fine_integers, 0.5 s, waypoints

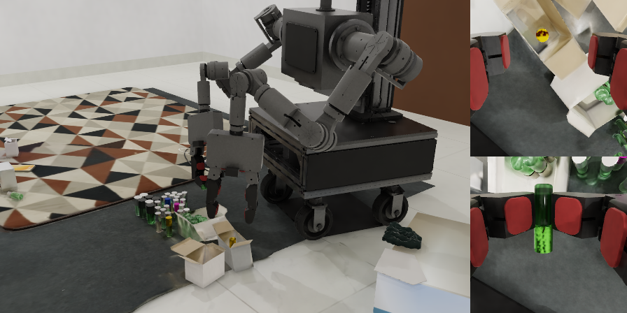R 417 -79 150, 9 36 -93, 31 -90 -31, 2. L 417 192 165, 5 -4 -100, 84 -54 6, 106. Camera 941 1679 947, -32 -88 -34, -94 34 0
41722,-7857,14954,-27553,-4188,-2071,223,41654,19232,16515,27050,14758,322,10600

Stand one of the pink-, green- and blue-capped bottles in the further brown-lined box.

42103,-4491,16040,-25250,2501,-62,0,41699,19412,16390,27090,14754,370,10600
